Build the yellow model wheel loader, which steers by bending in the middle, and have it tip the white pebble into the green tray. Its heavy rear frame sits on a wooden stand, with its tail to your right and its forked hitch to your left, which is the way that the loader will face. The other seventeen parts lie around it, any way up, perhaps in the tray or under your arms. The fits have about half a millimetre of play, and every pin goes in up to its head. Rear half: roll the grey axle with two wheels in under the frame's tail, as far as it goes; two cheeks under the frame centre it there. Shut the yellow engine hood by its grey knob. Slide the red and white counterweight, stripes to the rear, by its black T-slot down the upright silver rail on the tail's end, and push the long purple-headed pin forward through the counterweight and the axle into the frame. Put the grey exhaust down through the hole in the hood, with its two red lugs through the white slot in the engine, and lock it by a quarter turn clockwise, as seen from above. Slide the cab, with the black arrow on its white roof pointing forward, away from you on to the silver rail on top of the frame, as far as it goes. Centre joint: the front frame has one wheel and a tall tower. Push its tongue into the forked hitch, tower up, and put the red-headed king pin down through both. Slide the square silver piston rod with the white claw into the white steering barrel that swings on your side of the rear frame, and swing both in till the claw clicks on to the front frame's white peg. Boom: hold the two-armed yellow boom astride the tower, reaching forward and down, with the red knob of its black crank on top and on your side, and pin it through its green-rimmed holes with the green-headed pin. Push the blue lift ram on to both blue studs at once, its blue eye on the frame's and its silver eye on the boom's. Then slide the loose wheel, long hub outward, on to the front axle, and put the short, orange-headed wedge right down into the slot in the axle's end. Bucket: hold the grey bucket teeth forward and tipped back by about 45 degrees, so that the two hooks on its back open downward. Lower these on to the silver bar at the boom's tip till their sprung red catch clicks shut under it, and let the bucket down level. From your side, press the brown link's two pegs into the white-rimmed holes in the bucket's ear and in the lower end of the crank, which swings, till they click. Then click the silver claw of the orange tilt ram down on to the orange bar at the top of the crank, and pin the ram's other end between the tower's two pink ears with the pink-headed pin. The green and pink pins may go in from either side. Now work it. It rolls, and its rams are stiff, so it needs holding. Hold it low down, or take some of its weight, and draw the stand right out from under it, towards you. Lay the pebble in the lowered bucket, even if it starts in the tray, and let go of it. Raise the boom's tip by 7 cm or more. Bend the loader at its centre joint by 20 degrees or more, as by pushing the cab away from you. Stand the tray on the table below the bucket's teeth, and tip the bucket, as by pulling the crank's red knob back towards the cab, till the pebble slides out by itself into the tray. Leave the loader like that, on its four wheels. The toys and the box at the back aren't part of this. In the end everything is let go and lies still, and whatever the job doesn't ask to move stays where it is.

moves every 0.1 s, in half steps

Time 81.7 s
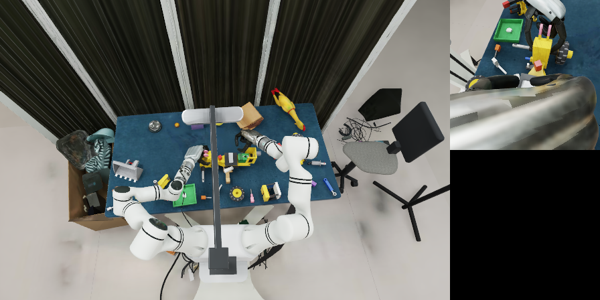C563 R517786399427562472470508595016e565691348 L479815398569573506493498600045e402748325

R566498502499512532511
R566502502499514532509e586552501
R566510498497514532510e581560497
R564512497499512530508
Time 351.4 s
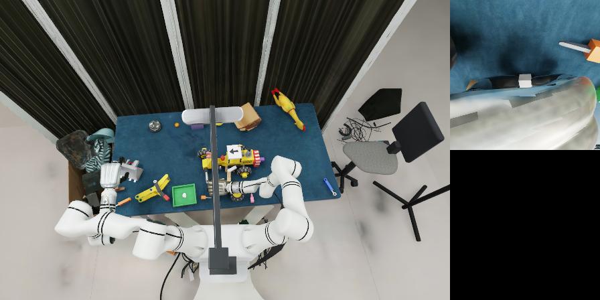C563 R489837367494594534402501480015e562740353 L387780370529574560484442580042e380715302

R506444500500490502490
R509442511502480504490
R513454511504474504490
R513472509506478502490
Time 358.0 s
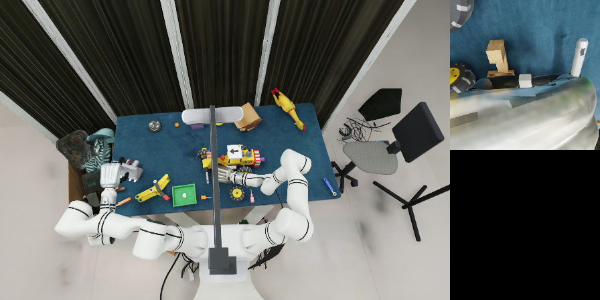C563 R495825381499593536400498505015e570733354 L387780370529574560484442580043e380715302

R499498512500512500490
R501498510498510500490
R503498508
R503498506
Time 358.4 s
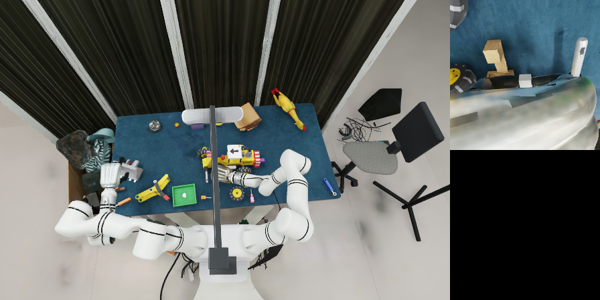C563 R494825381501594535400498509015e570733354 L387780370529574560484442580043e380715302

R503498506
R503498506
R505498506
R505500506
R503500506
R503498506
R503500506502496500490
R504502504502490500490
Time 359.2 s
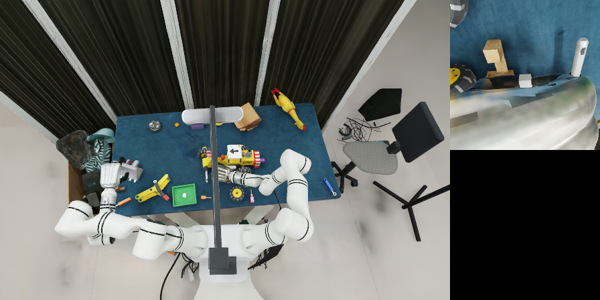C563 R494825382500594534400497507015e570733354 L387780370529574560484442580043e380715302

R504500504502494500490
R502500502
hold
hold
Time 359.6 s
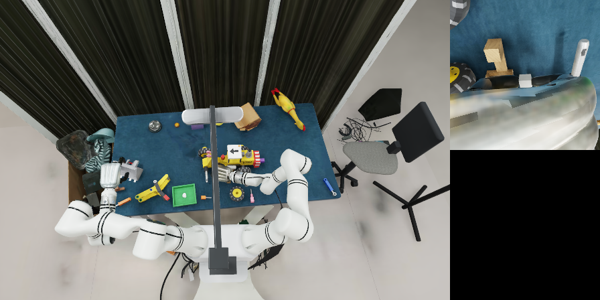C563 R495825382499594535400497505015e570733354 L387780370529574560484442580043e380715302

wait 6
L527510512494502498506
L554518525490504497506
L566520530488504495500
L541512517492502495500
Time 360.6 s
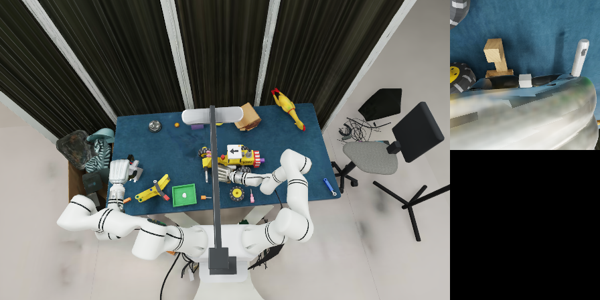C563 R495825382499594535400497505015e570733354 L396783374532577555485447583045e381714307

L543512516492502495507
L554518523490502497507
L570520528488504495505
L543512516492502495500
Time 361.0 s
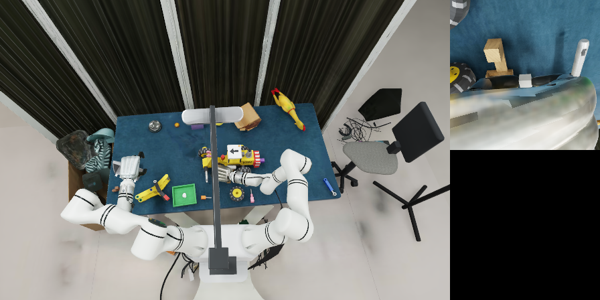C563 R495825382499594535400497505015e570733354 L406787379534580549486453587048e384714312

L543512516492502495506
L554518521488502497506
L572520524489504493505
L543512514492502495500
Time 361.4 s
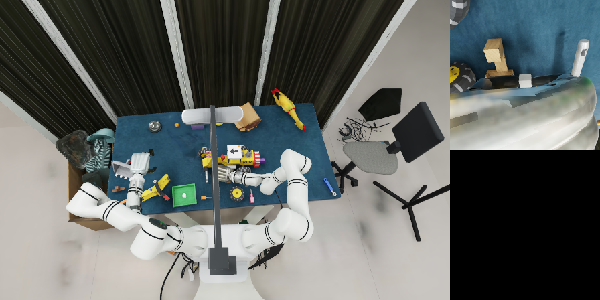C563 R495825382499594535400497505015e570733354 L416790382536583543486459590050e386714318

L545512514492502495507
L557516519488502497507
L574518522486504495505
L545512512492502495500
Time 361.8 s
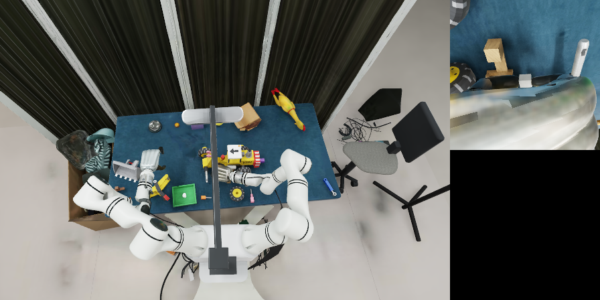C563 R495825382499594535400497505015e570733354 L426793386538585536487466593054e390715324

L545512512492502495507
L557516517488502497507
L577516518488506495505
L547510510492504495500
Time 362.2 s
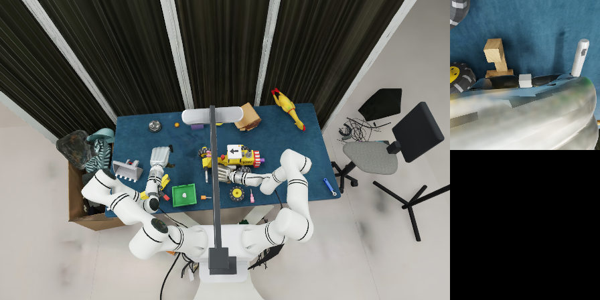C563 R495825382499594535400497505015e570733354 L437795389540586530488473595056e396715330

L545510510492502495506
L557516515488502497506
L577516516486504495505
L545508510492502497500e517506515
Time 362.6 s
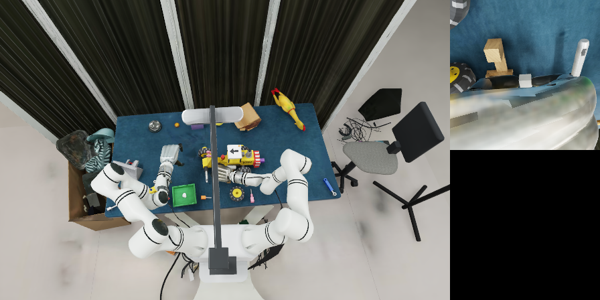C563 R495825382499594535400497505015e570733354 L448798392543588523489480597058e402715335

L545508510492504497505e517506513
L557516513488502495505
L575514514488504495500
L546508508492502497500
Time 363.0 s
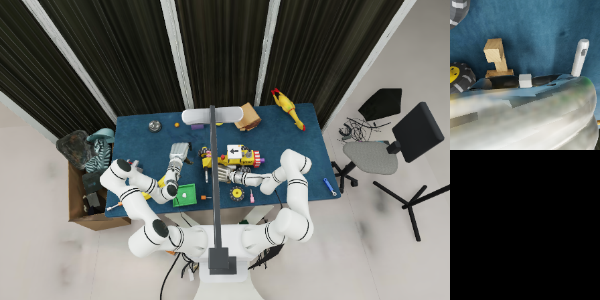C563 R495825382499594535400497505015e570733354 L459800394545588516490487599059e407716340

L546508508492502497500
L557512511488502497500
L571510510488506495500
L548508508492504497500
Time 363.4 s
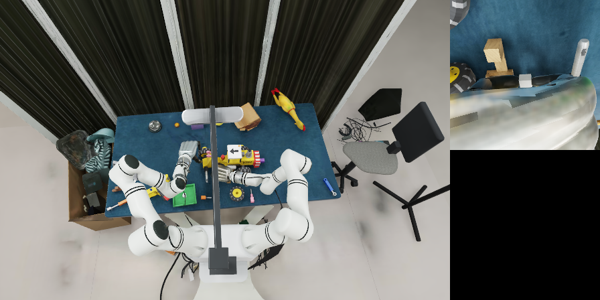C563 R495825382499594535400497505015e570733354 L469802397547588509492494600060e414715343

L534514505494502498500
L530520502
L528520500
L522516502496500500500
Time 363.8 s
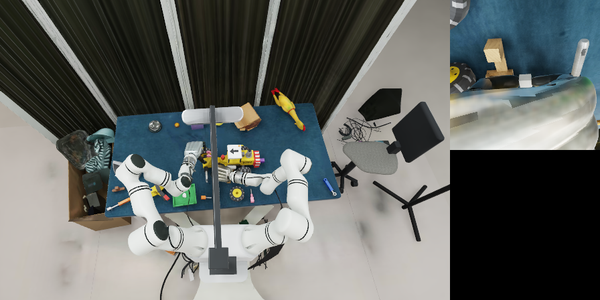C563 R495825382499594535400497505015e570733354 L474806397547588507493497600060e418718345

L516512503
L516510501
L516512499
L514510501498502498500
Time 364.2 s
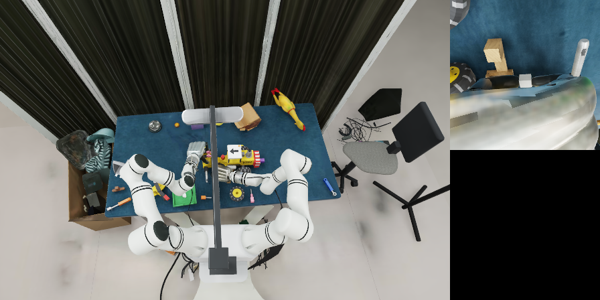C563 R495825382499594535400497505015e570733354 L477808398548588505493498600060e421719346

L514508501
L512508501
L508504499
L504502498
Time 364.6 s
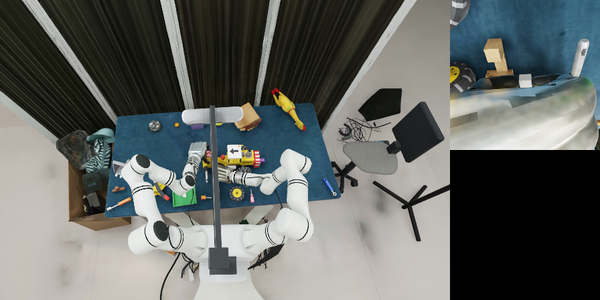C563 R495825382499594535400497505015e570733354 L479809398548587505493498600060e421721346

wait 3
L506504500
L508510501
L508512501
L508512501
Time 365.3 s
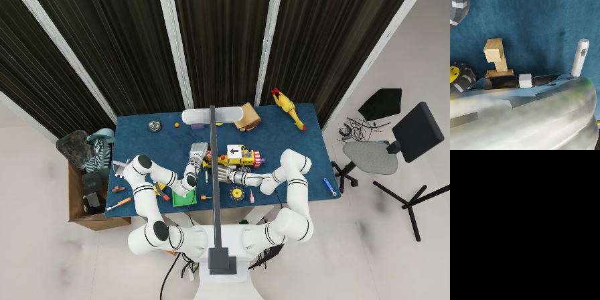C563 R495825382499594535400497505015e570733354 L480811398549587505493498600060e423722347

L504510500
L504510500
L504512500
L506514499
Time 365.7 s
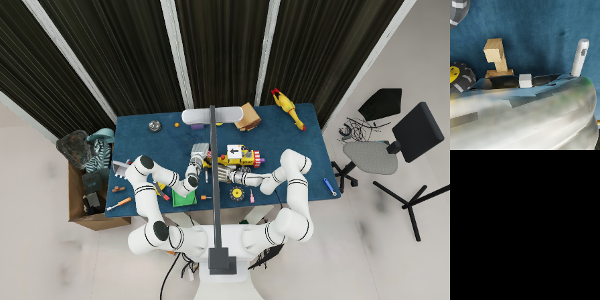C563 R495825382499594535400497505015e570733354 L481813398549587505493498600060e424724347

L506512500
L506510500
L506512500
L504510498
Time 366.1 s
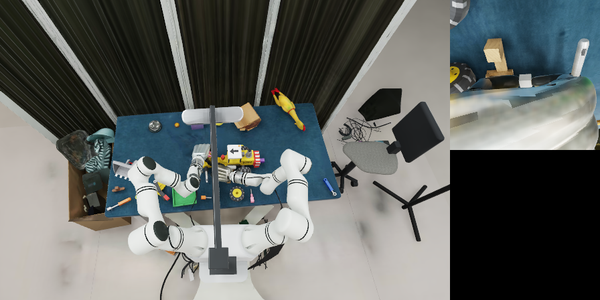C563 R495825382499594535400497505015e570733354 L483815398549587505493498600060e425726347

L502504500
hold
hold
hold
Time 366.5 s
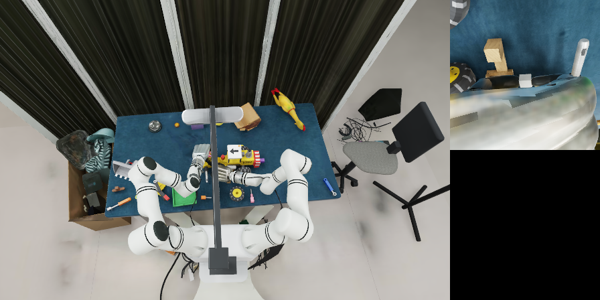C563 R495825382499594535400497505015e570733354 L483815398548587505493498600060e426727347

L500500498498500500460
L500500498498500500460
L498500500500500500461
L498500500500500502461
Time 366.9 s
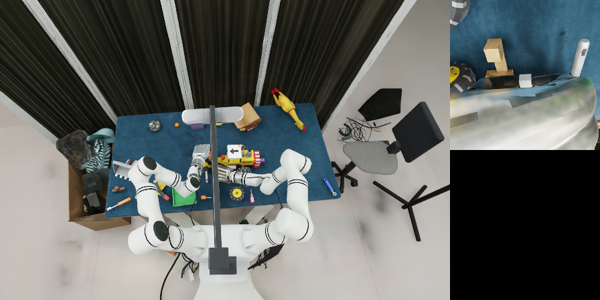C563 R495825382499594535400497505015e570733354 L483816398548587504493499600045e426726347

L500500500500500500461
L498500500
hold
hold
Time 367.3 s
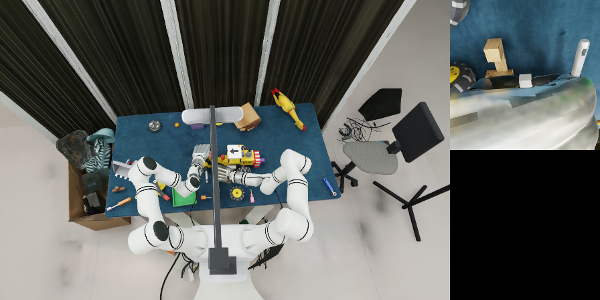C563 R495825382499594535400497505015e570733354 L483816398549587504493499600045e426726347

hold
R500500502500502500490
R496500504500504500490
R496500506500508500490
R498500506500508500490 L500500498
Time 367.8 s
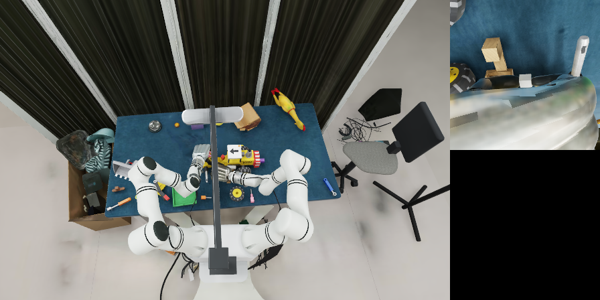C563 R494825382501594535400497509015e569734354 L483816398549587504493499600045e425726347

R498500504500508500490
R498500504500508500490
R498500506498506502490
R498500506498504502490 L500500498
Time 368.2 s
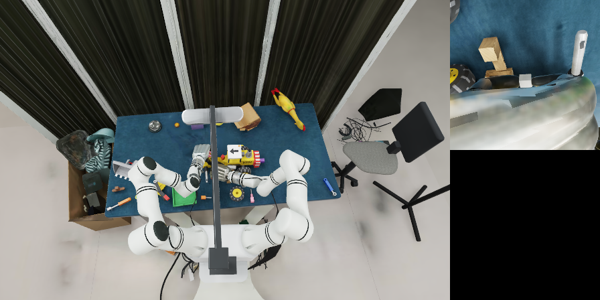C563 R494825383502594535401497513015e569734354 L483816398549587504493499600045e425726347

R500500506
R500500506
R501500506
R501500506
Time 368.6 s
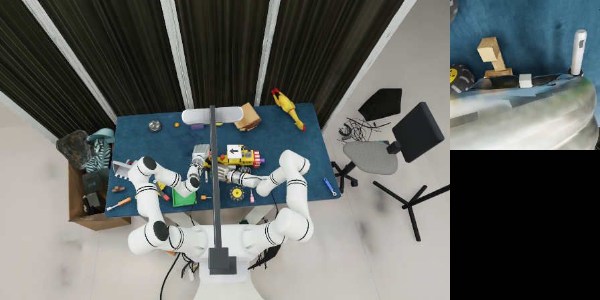C563 R493825383502594534401497513015e569735354 L483816398548587505493499600045e425726347

R502500504 L502500496
R502500504 L502500496
R501500506
R502500504
R502500504 L502500496
R502500504 L502500496
R502500504 L502500496
R502500504 L502500496
R502498502 L502500498
L502502498
R502498500 L500502500
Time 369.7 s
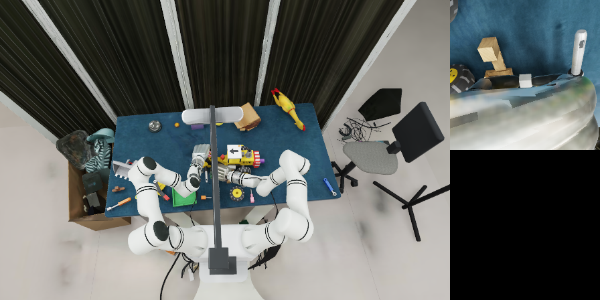C563 R494825383502594535401497514015e569735354 L483815398549587505493499600045e425726347

R502498498
R500498496
R500498496
R500498496
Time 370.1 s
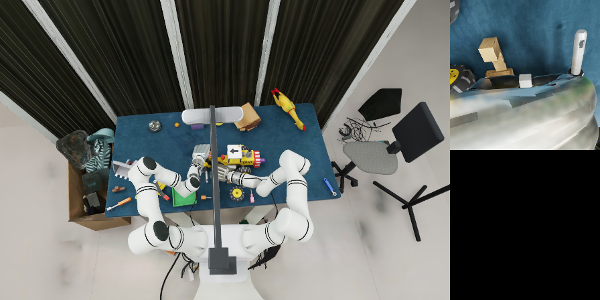C563 R494825383503594535401497514015e569735354 L483816398549587504493499600045e425726347

hold
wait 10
R498500498500500500514
R496500500500500500514
R496500500500500500509
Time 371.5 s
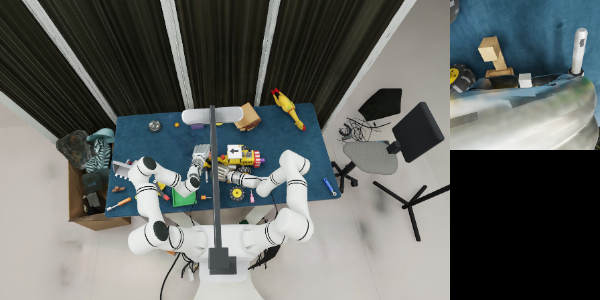C563 R494825383503594535401497515017e569734354 L483816398549587504493499600045e425726347

R496500498
R497484490
R497466486
R502462478
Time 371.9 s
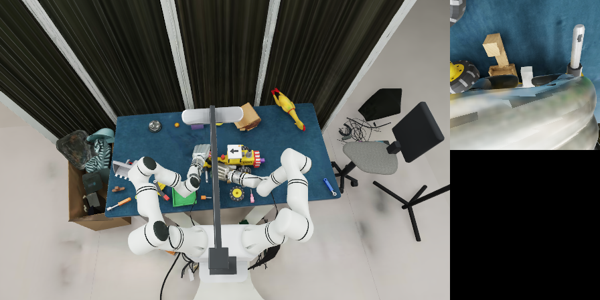C563 R495821383503593536401498515018e570731354 L483816398549587504493499600045e425727347

R504468470
R507472464
R509472465
R504484476
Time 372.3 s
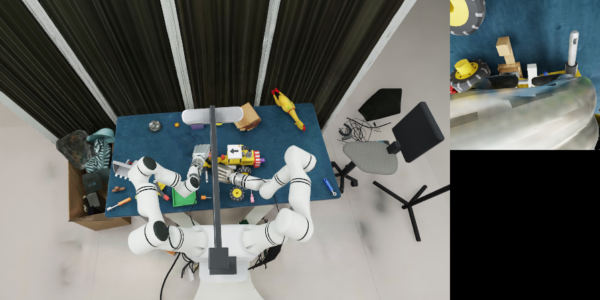C563 R497815377503593536401497515018e572727354 L483816398549587504493499600045e425726347

R499496488
R499500492
R497502490
R497502492
R497500490
R495500490
R495502490
R497502492
R495502492
R495502490
R495502490
R495500490
R495500490
R495502490
R497502492
R495500492
R495500490
R497502490
R495500490
R495500492
R495500492
R495500492
R495500492
R495500492
R495500492 L500500502500500502519
R497500492 L500500502500500500519
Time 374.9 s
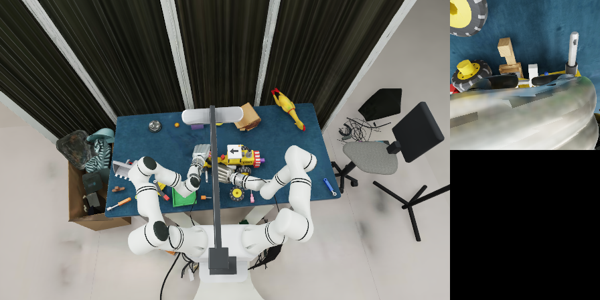C563 R497815377503594535401497515018e573726354 L482816398548588504493499600047e426726347

R499502494 L500500500500500500513
L506498497500500500505
L512496497
L514496497
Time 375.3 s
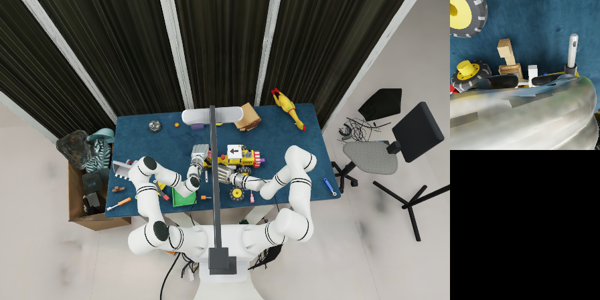C563 R497815377503594535401497515018e573726354 L481816399547588505491499600049e426726347

L514494497
L514494497
L514496497
L506480497
L498464496
L492456495
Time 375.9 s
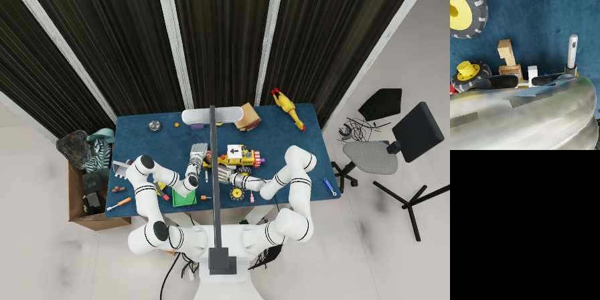C563 R497815376503594535401497514018e573726354 L479812398547588505492499600049e424723347

L490456495
L500474496
L510488499
L514496495
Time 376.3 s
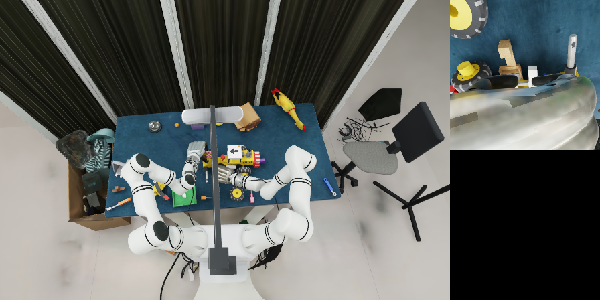C563 R497815376503594535401497514018e573726354 L477809399547588505491499600050e421719346

L514496495
L514496495
L514496495
L514496495
L510496497
L506496499
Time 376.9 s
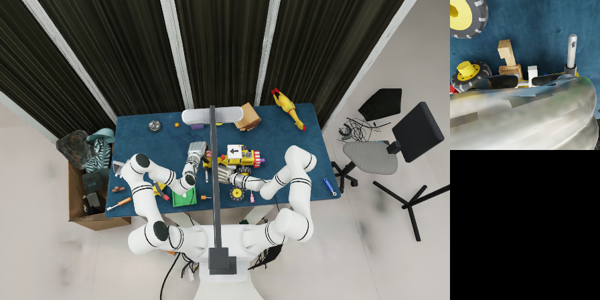C563 R497815376503594535401497514018e573726354 L478808398547588505492499600050e421719346

L504498500
L504498500
L504498500
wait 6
L495478494495490486500
L489456487488480471500
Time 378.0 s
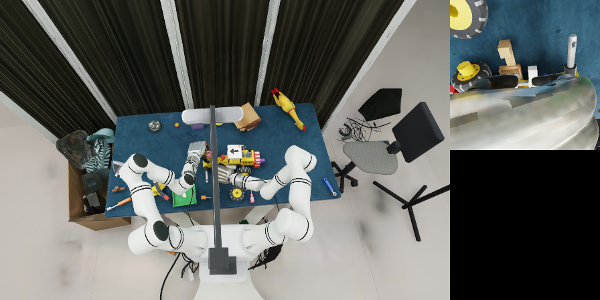C563 R497815376503594535401497514018e573726354 L478805397554584504488503599050e419718345

L483450489487474469500
L485450489487474469500
L487458487486474471500
L487466491486474471500
